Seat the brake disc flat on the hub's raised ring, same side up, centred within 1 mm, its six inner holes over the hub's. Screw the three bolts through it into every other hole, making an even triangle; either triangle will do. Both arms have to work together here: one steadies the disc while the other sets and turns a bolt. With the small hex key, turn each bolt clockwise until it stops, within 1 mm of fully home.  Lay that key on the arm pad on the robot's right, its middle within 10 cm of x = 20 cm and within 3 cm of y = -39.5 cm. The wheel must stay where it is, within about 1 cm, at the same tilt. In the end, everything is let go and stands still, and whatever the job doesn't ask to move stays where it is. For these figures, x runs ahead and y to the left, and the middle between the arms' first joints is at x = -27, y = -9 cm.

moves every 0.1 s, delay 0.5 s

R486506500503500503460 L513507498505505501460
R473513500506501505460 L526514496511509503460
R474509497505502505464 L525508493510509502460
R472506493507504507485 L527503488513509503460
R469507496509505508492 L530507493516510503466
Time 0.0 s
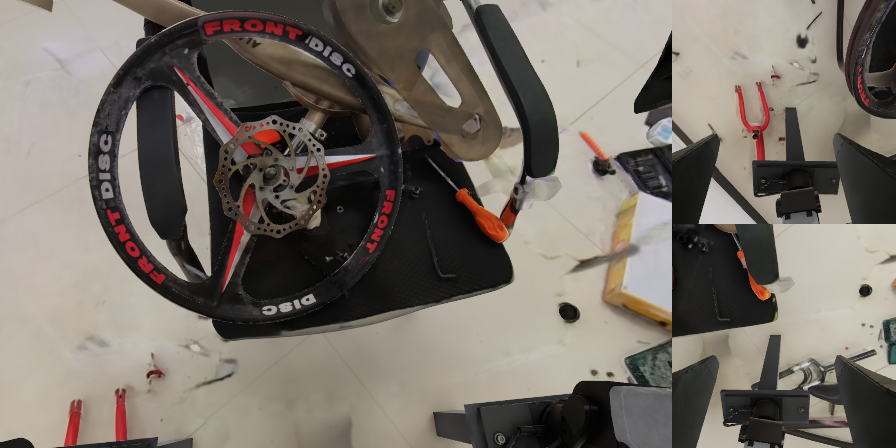C564 R583564316494588548599501510087 L406565298493588547599502511087

R476506494506504507500 L524508492510508502487
R475507494505506507500 L524508491511508502500
R471510498508506508500 L527511495514509503500
R477507496506505506500 L522509492510507502500
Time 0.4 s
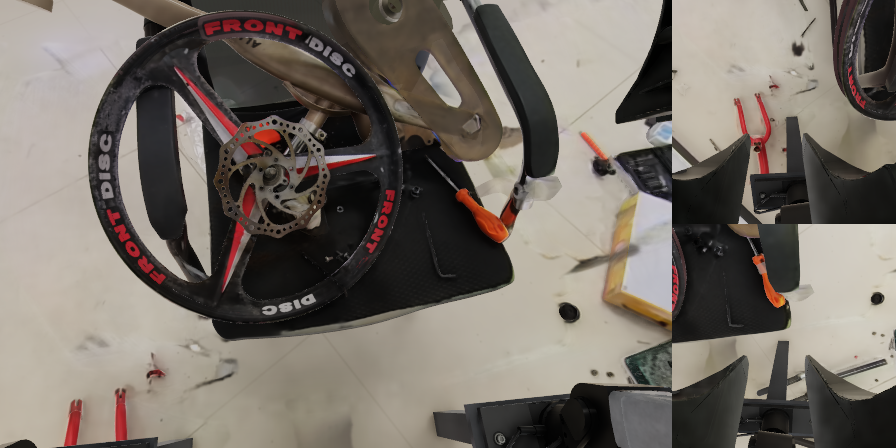C564 R576570318489585552599505512034 L413570298496582556600504502019

R478508495505506507500 L522508491511506502500
R473509499508507507500 L526510495514507503500
R478507497506505506500 L520509493510506502500
R478508496505506506500 L519508492511505503500
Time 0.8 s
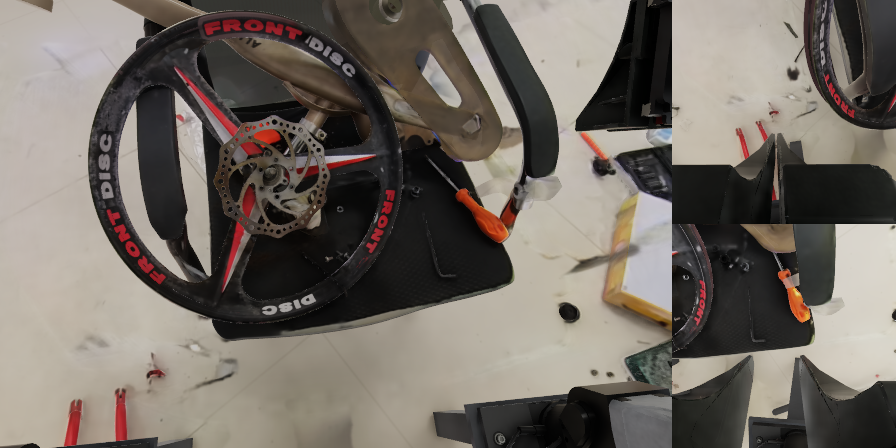C564 R565574317483580558599511513034 L424576297503574567599507488001

R474509499508507508500 L524510495515507503500
R480507498506506506500 L518509494511505502500
R480509497505507507500 L516509494511504502500
R475509500508507508500 L522510497514506502500
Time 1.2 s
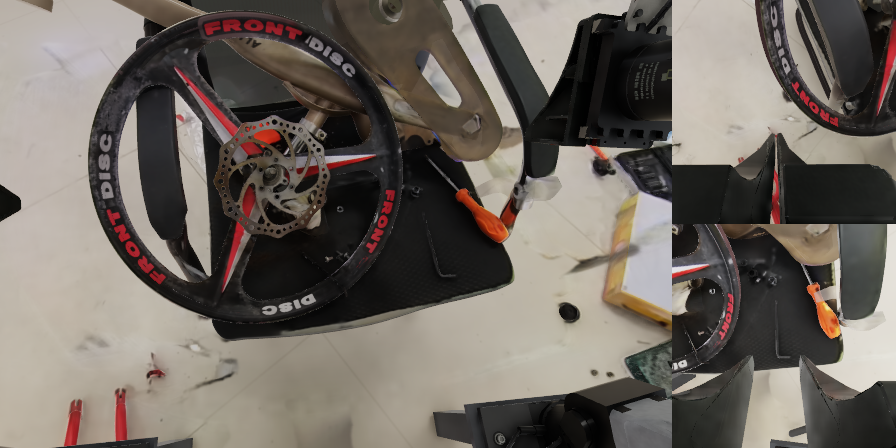C564 R556579316479575562598517512034 L433580294510566574597511477001

R481507498506506506500 L517509495511505502500
R481508498505507506500 L516510495511504503500
R476508501508508508500 L522509497515506503500
R481506500507506506500 L516508496511504503500
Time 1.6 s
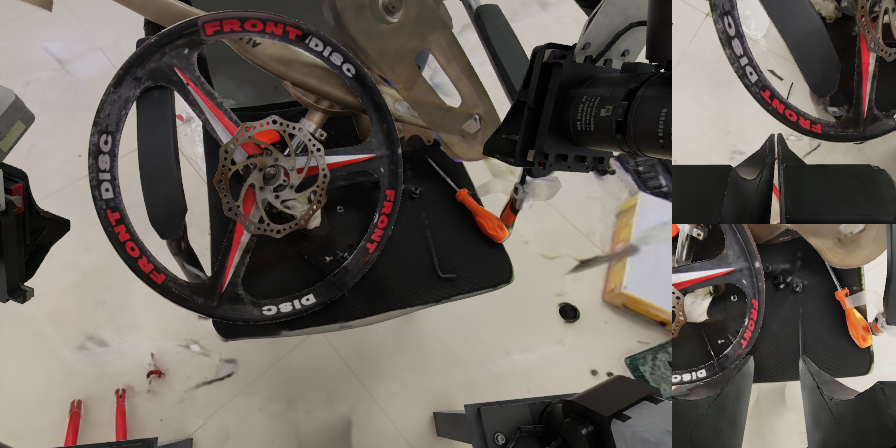C564 R547584316476570568597522511034 L441584293517556581594517469001

R482509499506507506500 L514510496511504504500
R477509502508507508500 L519509497515505503500
R482507500506506506500 L515508496512505504500
R482512500505507505500 L514511496512505505500
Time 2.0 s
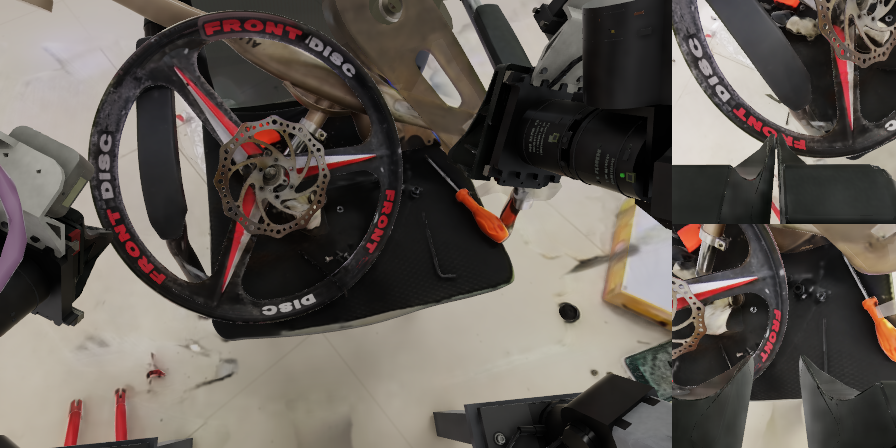C564 R537588316472563573595529512034 L452589292527545585589523460001

R476513503507507507500 L520510498515507504500
R482513501504506505500 L515510497511505505500
R483516500503507504500 L515513496511506507500
R476513503507507507500 L522512496514508505500
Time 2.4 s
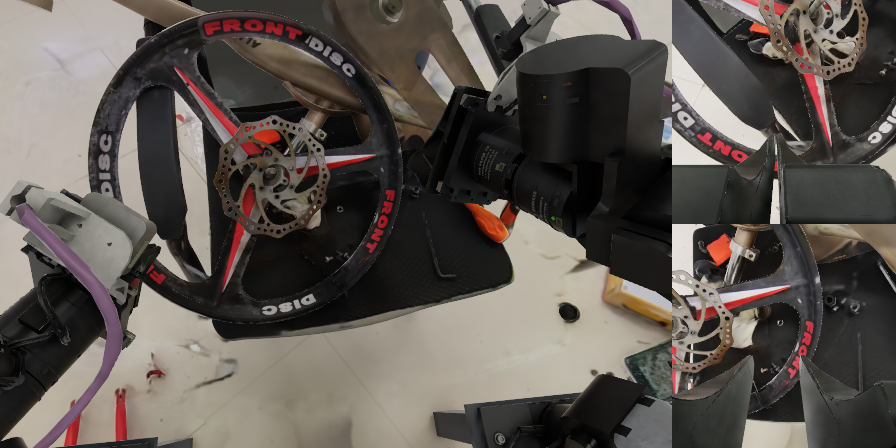C564 R528592315469556577593534513034 L461594289535536587584530454001

R482511502505506505500 L516513496511506506500
R485519503503507503500 L517519496511507509500
R479517507506507505500 L523516497514508507500
R483514504504505504500 L517515496510507507500
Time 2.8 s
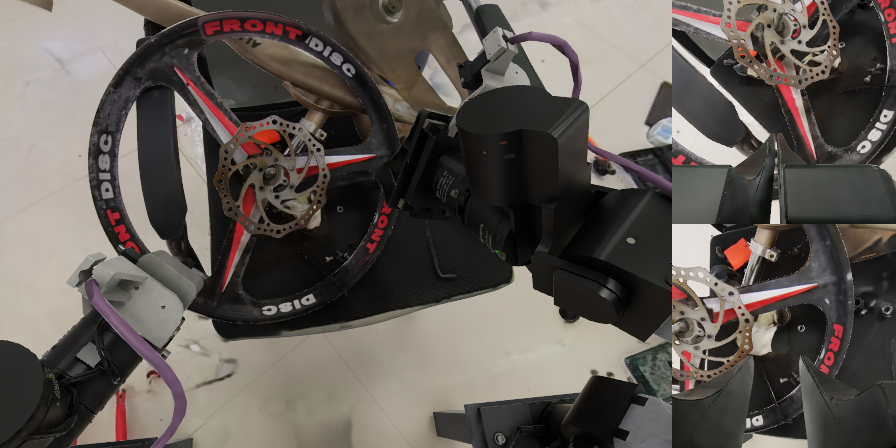C564 R520596315467549581591539513034 L468597289542524588580536452001

R494518505501505500500 L508524504507505510500
R497510510502505502500 L505517512507503505500
R495510511502504502500 L506519514505504505500
R497512509500504500500 L505523510503505507500
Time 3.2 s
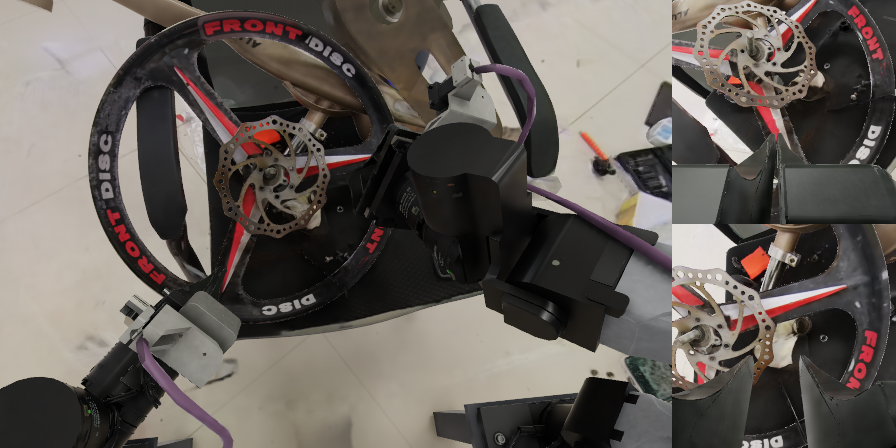C564 R510600316466540585588545514034 L478600287551510585575543450001

R499510508500503500500 L504514509502505504500
R498505508501503501500 L503511508501504503500
R498502507501503501500 L502507507501504501500
R499503506 L502505506501503500500
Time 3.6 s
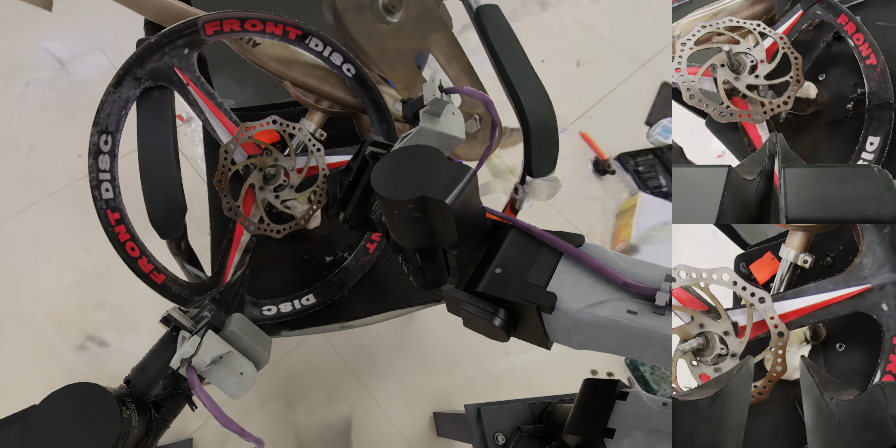C564 R506606318467538586588546513034 L480608290552508585570552451001

R499501507501503501500 L502505505501503500500
R498499507502503502500 L502505505
R498499508501503502500 L501505505
R499499507501502501500 L501504504
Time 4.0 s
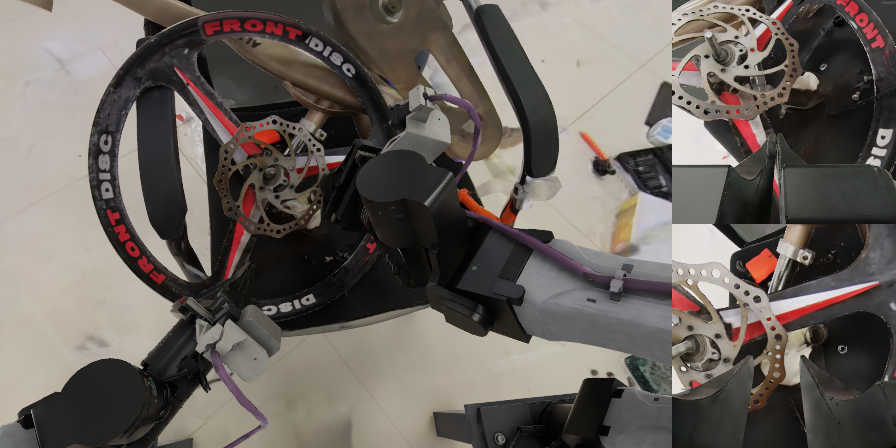C564 R505610319467540586588545513034 L481612293554508584568554451001

R500497506501502502500 L502501502
R500494506502502502500 L502499501
R500494506501502502500 L502497501
R501495506501503501500 L501497501
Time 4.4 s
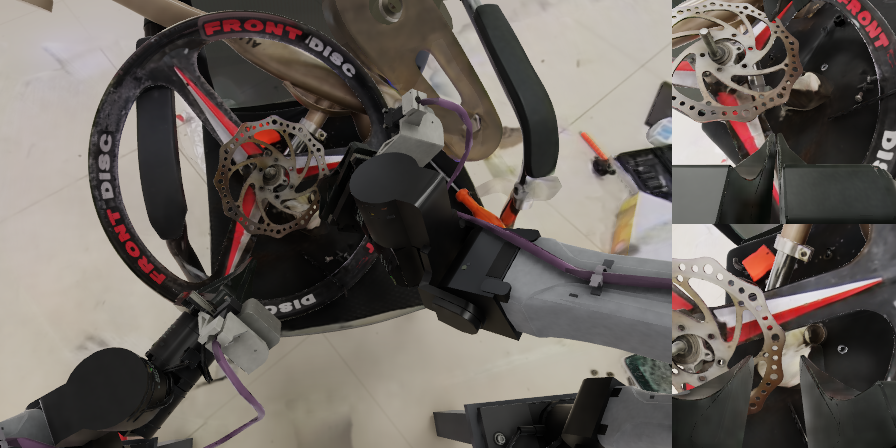C564 R504611320468540586588545513034 L480614295554508584568554451001

R501495506501502501500 L501497501
R501495506501502501500 L501497501
R500495505 L501498501
R499495504
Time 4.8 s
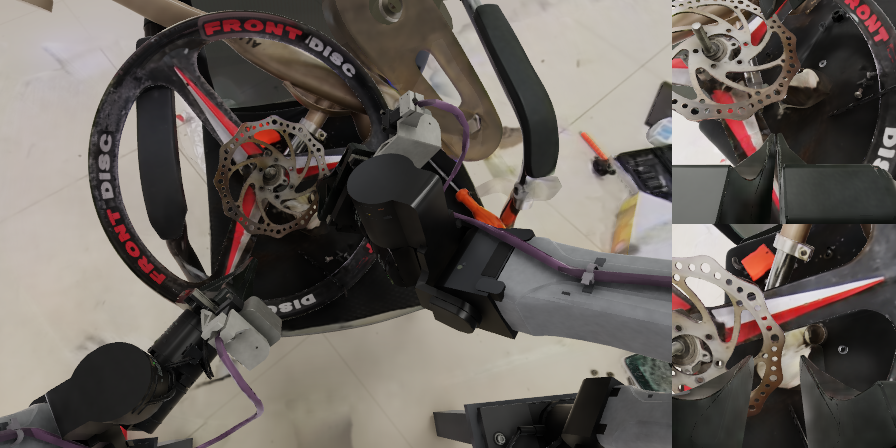C564 R504612320468540586588545513034 L481615296555509583567555450001

R498495503
R498494503
R498495502
R499497501
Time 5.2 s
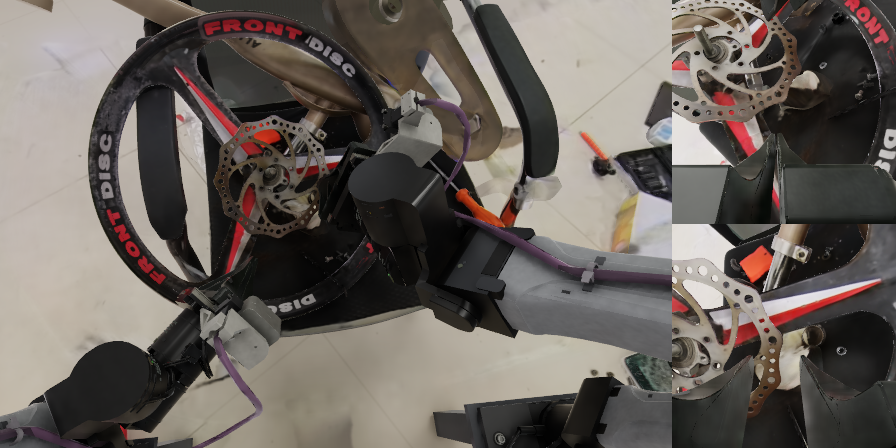C564 R505612320468540586589545512034 L481615296556508583567555450001

hold
hold
hold
R499500503500501501500
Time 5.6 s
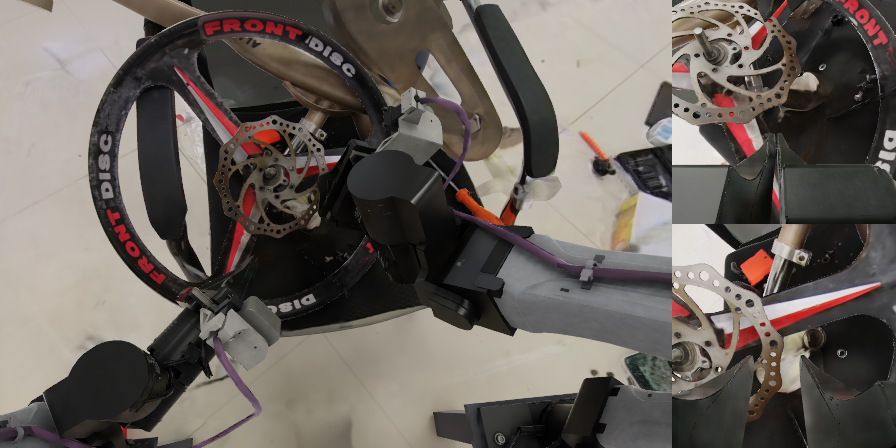C564 R504611321469539587588545511034 L481615296556508582567555449001

R497500505
R497501506501501501500
R496502506
R496504506501501501500
R497504505
R498503502
hold
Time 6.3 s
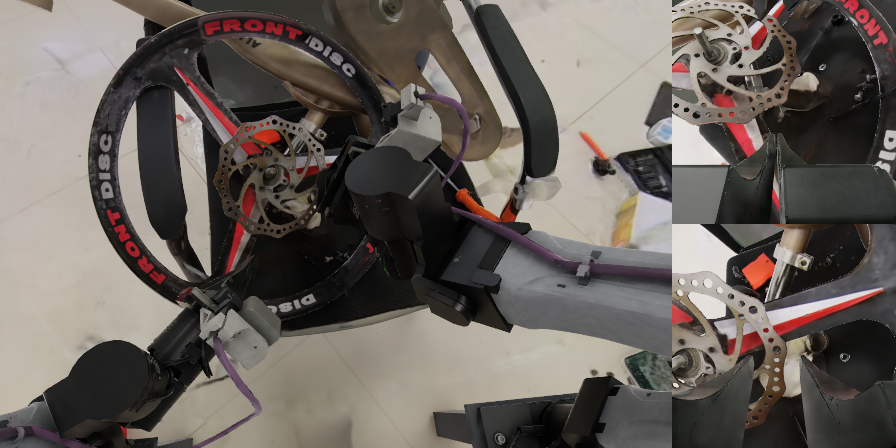C564 R504611322469538587588546511034 L481615296556508582567555449001

hold
hold
R498501501
R497504501
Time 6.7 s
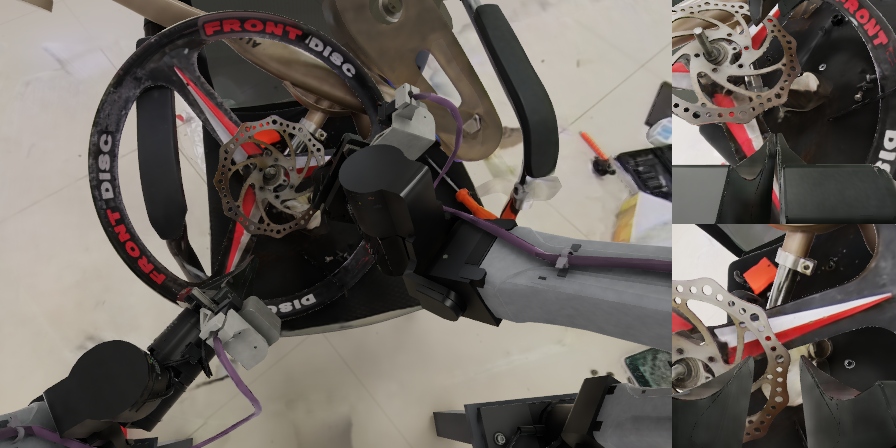C564 R503612324470538588588547510034 L481615296556508582567555449001

R496506501499499500500
R495506501
R495503501
R496501500
R498500499
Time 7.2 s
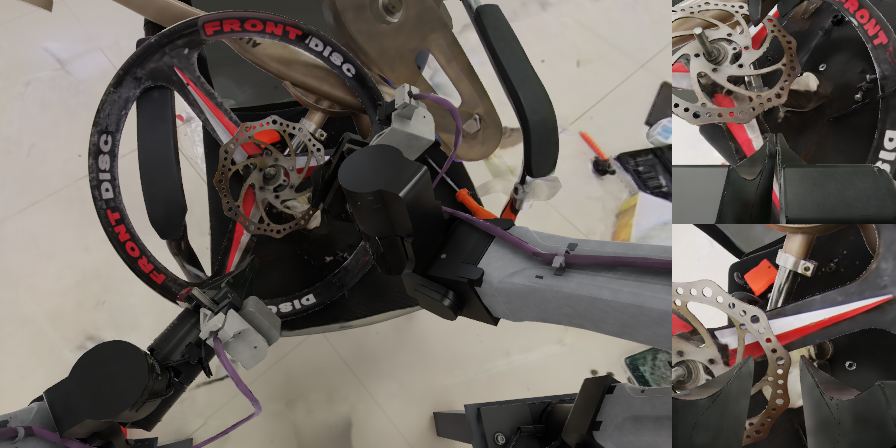C564 R502612324470537588588547510034 L481615296556508582567555450001

R498501499
R498501499
R499501499
R499501499
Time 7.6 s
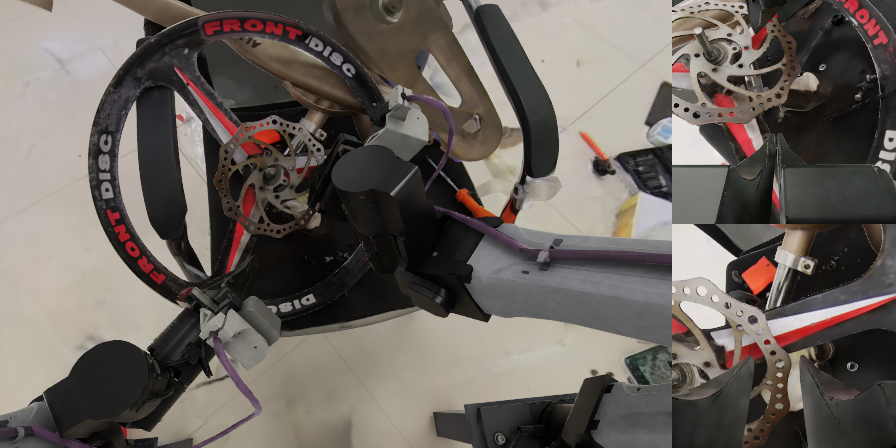C564 R501614325470538588588547510034 L481615296556508582567555450001

R499501499
hold
hold
hold
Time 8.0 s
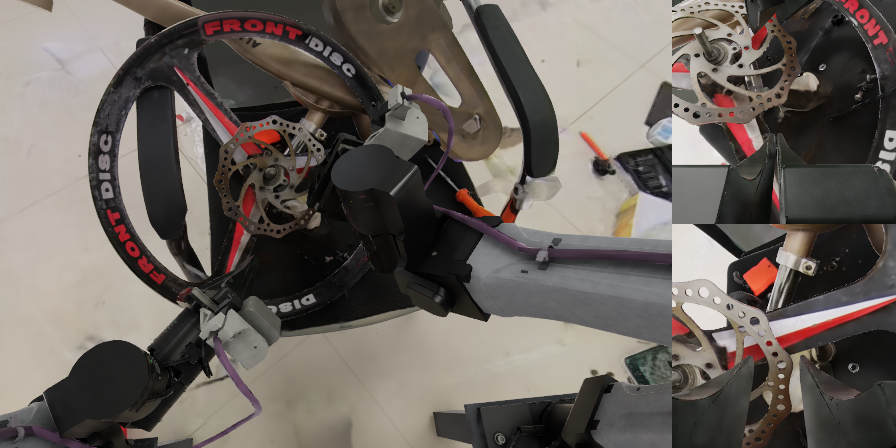C564 R501613325470537588588547510034 L481615296556508582567555450001

hold
hold
R500501500500499500467
R500501500500499500466
R499500498500499501482
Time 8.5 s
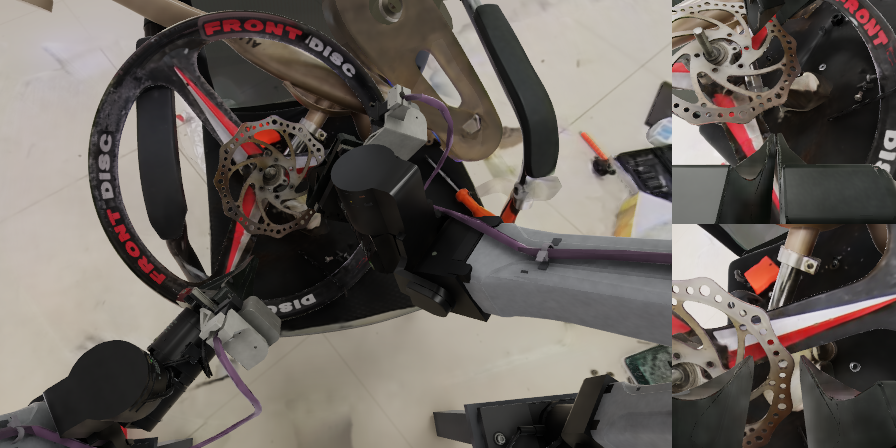C564 R501613325469538587587547511034 L481615296556508582567555450001

R498500497500499500482
R499500497500499500482
R499500498
R499500498
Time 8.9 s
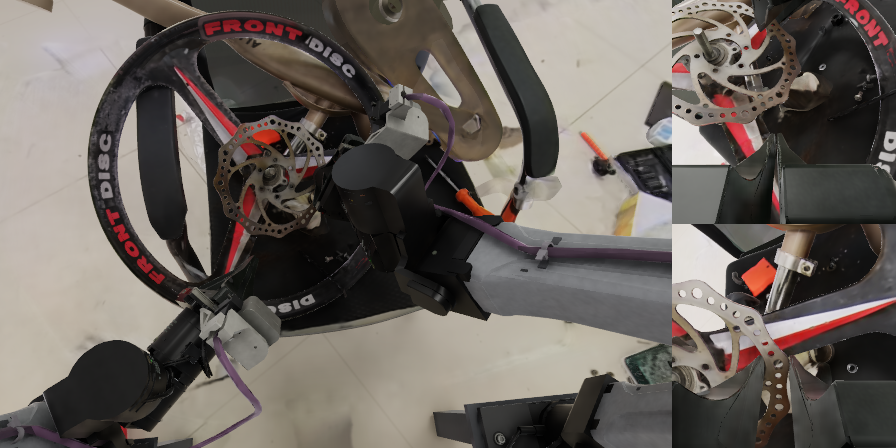C564 R501614325470538588588547510019 L481615296556508582567555450001

R499500498
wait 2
R500498499
R500495500501500501490
R500492500
R500490500501500502490
R499489498499503500490
R497489496497505498490
R496487496495507497490
R496487497495509496490
R495487497495510496490
R494487498496510496490
R495488502499509499490
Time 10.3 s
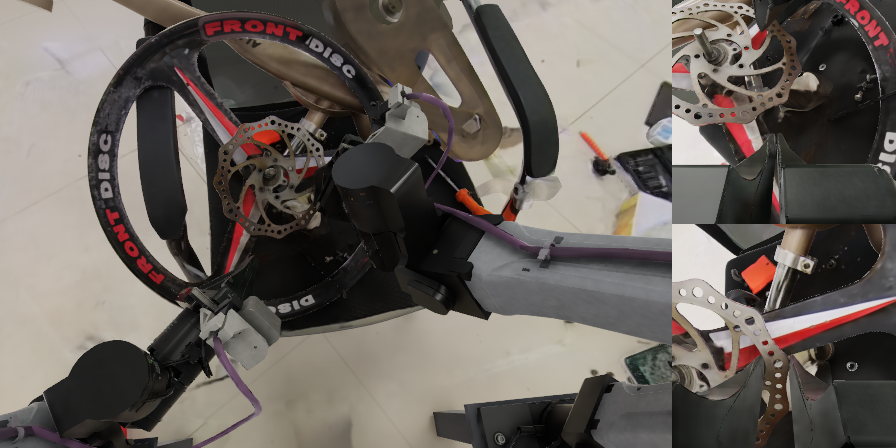C564 R502614325471541587589546508019 L481615296556508582567555450001

R496489505502507502490
R498489507503506502490
R499490507503505501490
R499490507503505501490
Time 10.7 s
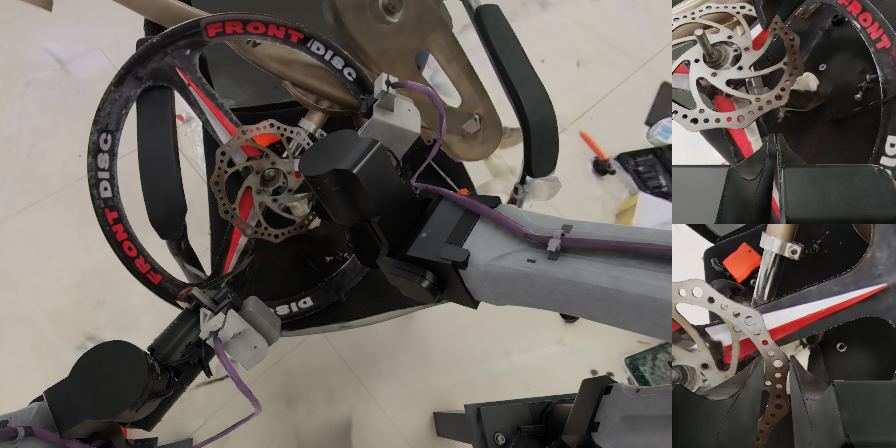C564 R501613322481551584593537498019 L481615296556508582567555450001

R499490506503505501490
R500491505502504501490
R500493503502502501490
R499495502
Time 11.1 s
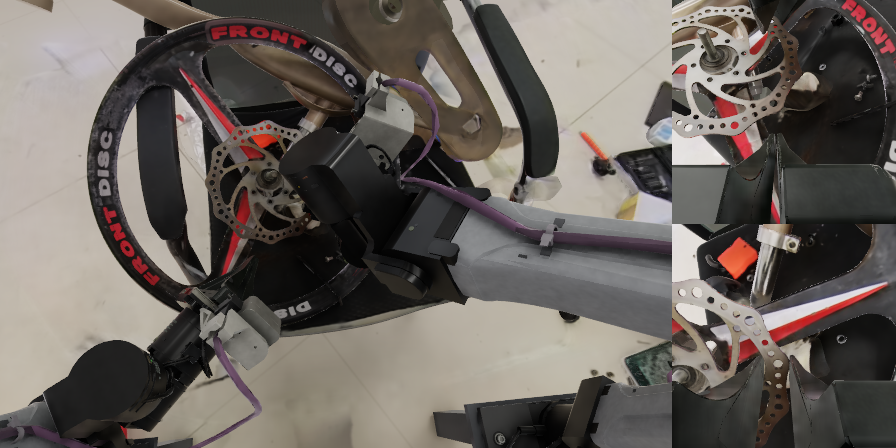C564 R500613321483552584593537496019 L481615296556508582567555450001

R499497501
R499497500
R499497500
R498498500
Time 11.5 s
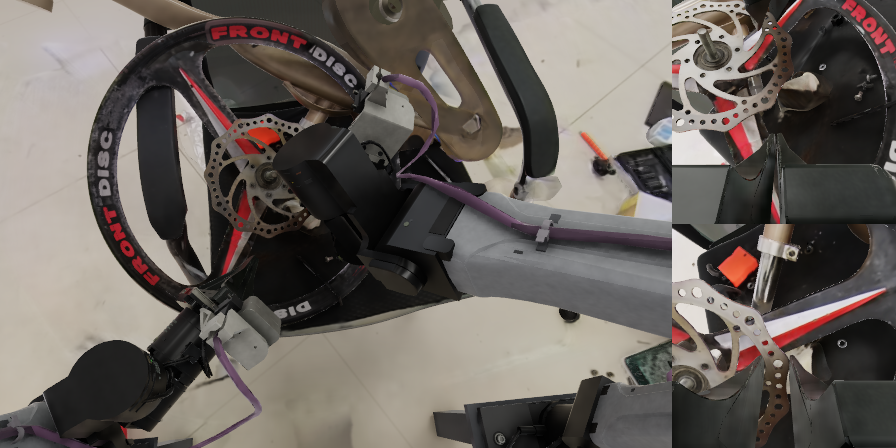C564 R500611323486551585592537493019 L481615296556508582567555450001

R499498500
R499498500
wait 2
R499498499498501499490
R499498499497503498490
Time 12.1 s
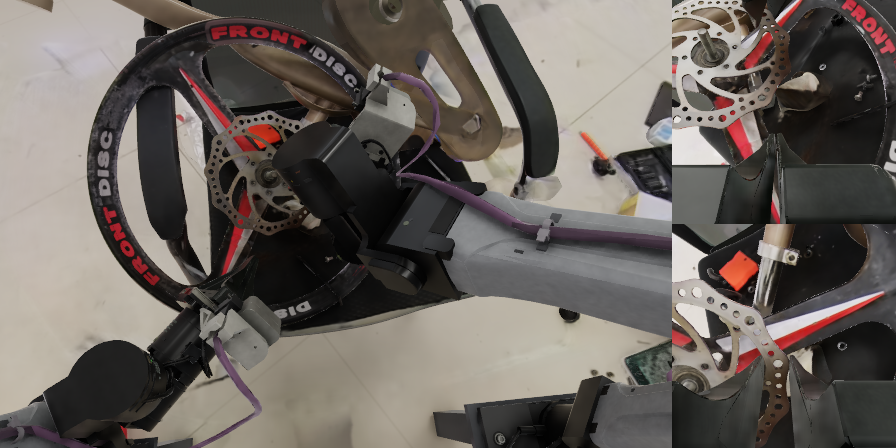C564 R500611323486550585592538493019 L481615296556508582567555450001

R498497499496505497490
R498500499496506497490
R500503499496507496490
R501503500496507496490
R501502500496507496490
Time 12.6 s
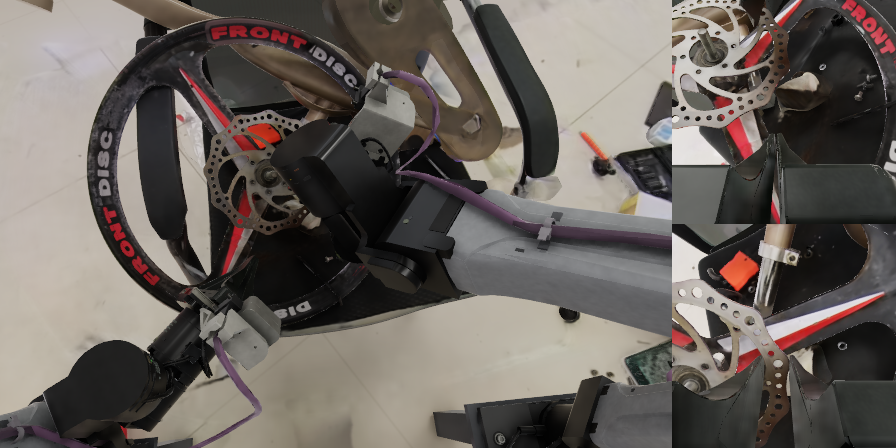C564 R500609323487551585593537492019 L481615296556508582567555450001

R501500501496507497490
R500501500496507497490
R500501500496507497490
R499501501498506498490
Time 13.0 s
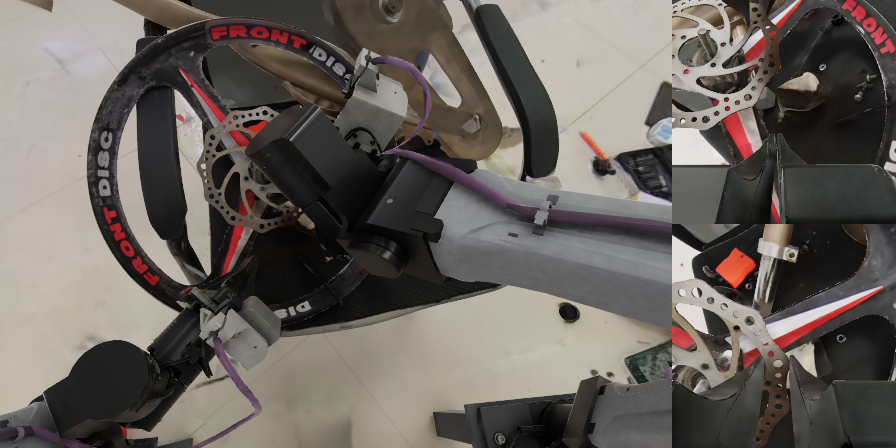C564 R499608322493556583594532486019 L481615296556508582567555450001

R499502502500505500490
R499502502501503501490
R500501502
hold
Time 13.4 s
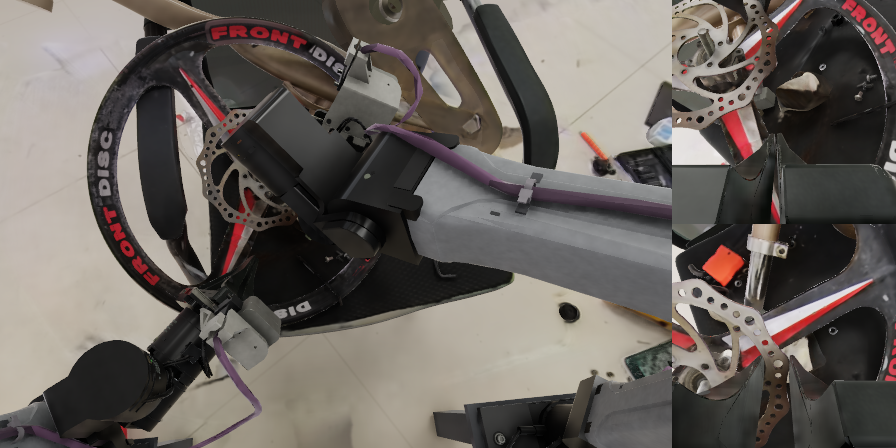C564 R499607322500561579594526480019 L481615296556508582567555450001

hold
hold
hold
hold
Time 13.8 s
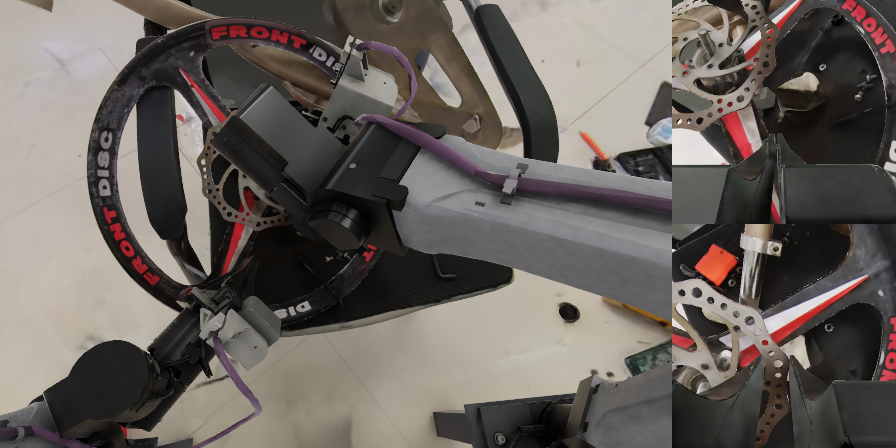C564 R499607322502562579594525478019 L481615296556508582567555450001

hold
hold
hold
R499498500499502499490
R499497499497503498490
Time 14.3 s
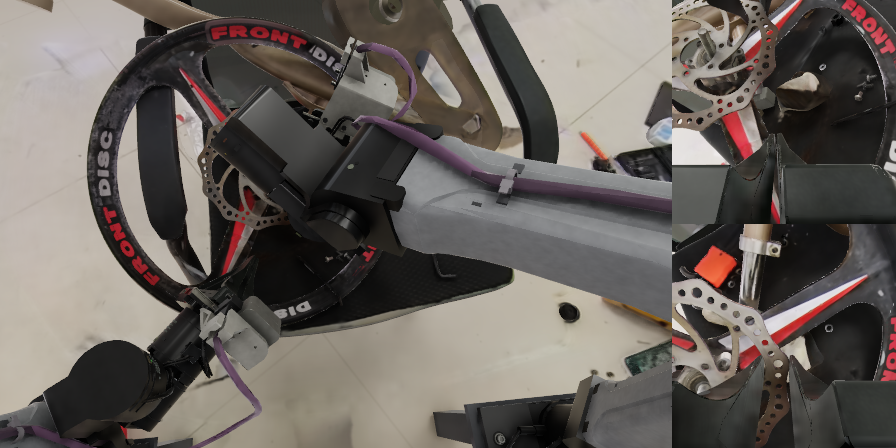C564 R499608322503561579594525477019 L481615296556508582567555450001

R498496500496504497490
R497495500496504497490
R496494500497505498490
R495494501497505498490
R494494501497505499490
R494493502497505499490
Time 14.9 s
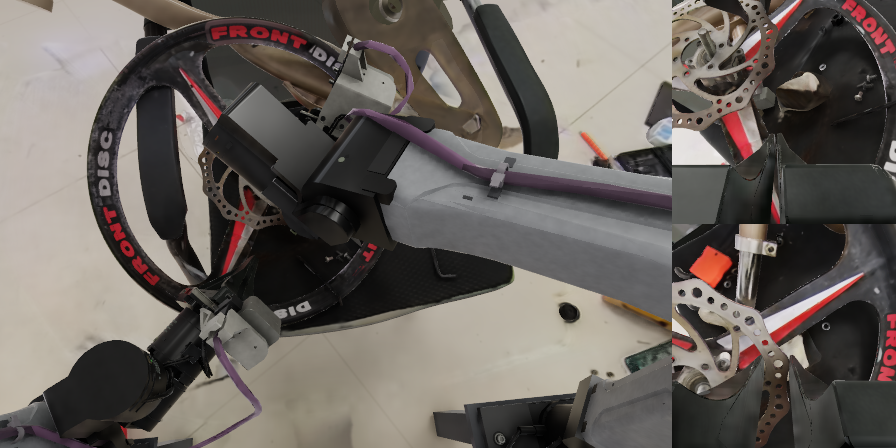C564 R499607321507563577594522473019 L481615296556508582567555450001

R494493502498506500490
R494492503498506500490
R495493503499504501490
R496493504501503502490
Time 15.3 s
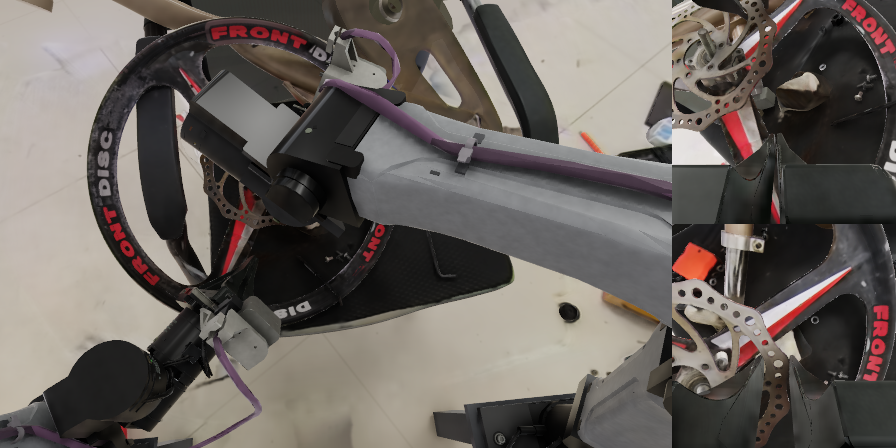C564 R499606321515567573594514468019 L481615296556508582567555450001

R498493503
R499493502
R500493502
R500493502
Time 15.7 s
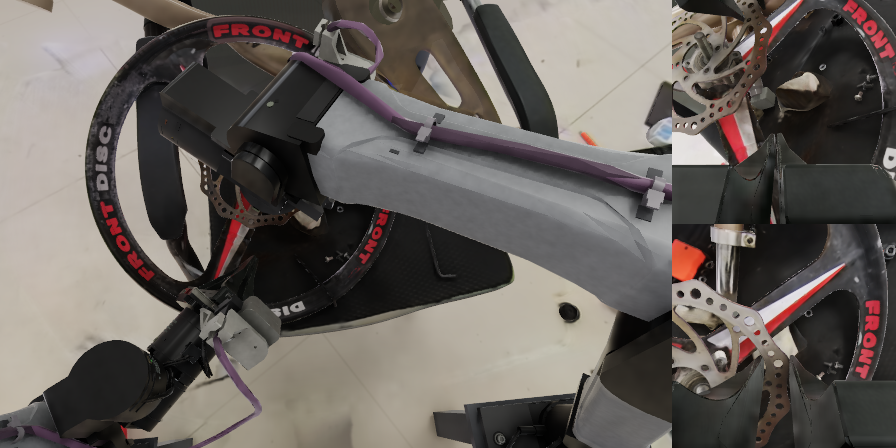C564 R498606321521569569592509462019 L481615296556508582567555450001

R500493502
R500494502
R500494502
R500495502
